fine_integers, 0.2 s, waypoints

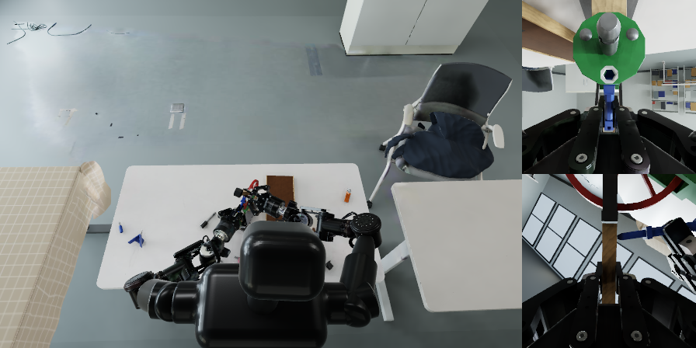R 450 62 219, 53 82 -19, -76 36 -54, 17. L 420 87 138, 87 -39 -31, 41 91 1, 10. Camera -134 13 1267, 54 -1 -84, 1 -100 2
44990,6220,21861,-12616,12466,2954,1672,41957,8662,13822,4038,18549,-2803,1048

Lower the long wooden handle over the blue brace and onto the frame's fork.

44575,6669,21658,-12782,12377,2490,0,41953,8654,13784,4194,18533,-2794,0
